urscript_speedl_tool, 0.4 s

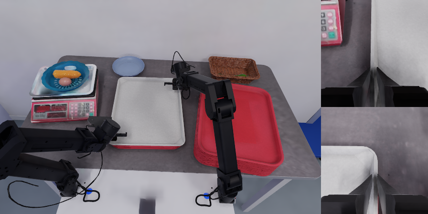R 135 786 830, -1 77 64, 100 0 1, 10. L -198 787 527, -1 66 75, 100 1 1, 11. Camera 840, 3 76 65, 100 -4 0

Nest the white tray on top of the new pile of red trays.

speedl(in_tool([0.081, 0.049, -0.129, 0.00, 0.01, 0.00]), a=5) # right
rq_move(255) # right
speedl(in_tool([0.108, 0.042, -0.114, 0.00, 0.00, 0.00]), a=5) # left
rq_move(255) # left
